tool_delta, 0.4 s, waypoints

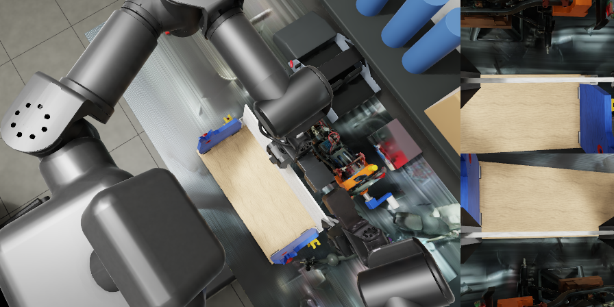R 246 827 -16, -17 96 24, 83 0 56, 5. L 141 830 140, 10 98 -16, -83 0 -56, 5. Camera 1026, 0 98 19, 100 0 0

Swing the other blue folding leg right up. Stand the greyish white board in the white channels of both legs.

R494499517500500500495 L498500517500500500495
